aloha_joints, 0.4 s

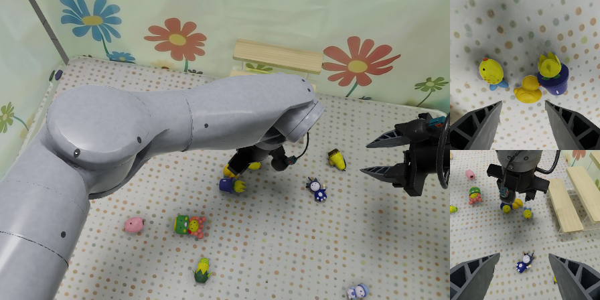R joints -17 -19 5 -91 44 15 59, 426 -202 221, 14 66 -74, 98 -21 0, 47. L joints 12 -89 21 -55 1 30 -77, 451 29 64, 1 27 -96, -88 46 12, 43. Camera 112 -3 819, 43 8 -90, 18 -98 0
[0.211, -1.561, 0.367, -0.954, 0.011, 0.515, -1.344, 0.55, -0.295, -0.327, 0.084, -1.595, 0.771, 0.260, 1.036, 0.60]

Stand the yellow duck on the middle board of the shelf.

[0.267, -1.573, 0.449, -0.884, -0.049, 0.477, -1.249, 0.52, -0.295, -0.327, 0.084, -1.595, 0.771, 0.260, 1.036, 0.60]
